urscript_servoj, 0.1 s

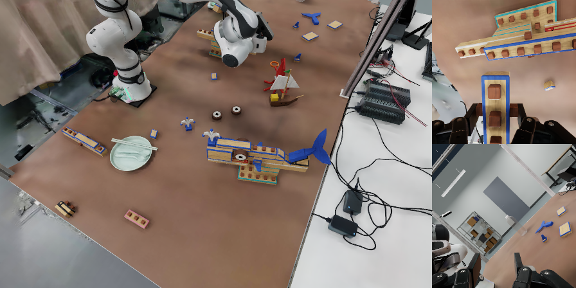R joints -6 19 29 -125 102 110 -100, 487 -75 316, -1 100 1, 71 1 -71, 48. L joints -62 -3 3 -130 -42 134 -111, 221 0 277, -28 -46 -84, 96 -22 -20, 54. Camera 838 -1160 901, -28 50 -82, 88 48 -1
servoj([-0.1022, 0.3266, 0.5050, -2.1742, 1.7857, 1.9192, -1.7506]) # right
rq_move(117) # right
servoj([-1.0854, -0.0606, 0.0546, -2.2687, -0.7340, 2.3372, -1.9333]) # left
rq_move(99) # left

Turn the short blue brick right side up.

rq_move(116) # right
servoj([-1.1276, 0.0957, 0.0177, -2.1539, -0.6256, 2.3913, -1.9993]) # left
rq_move(213) # left
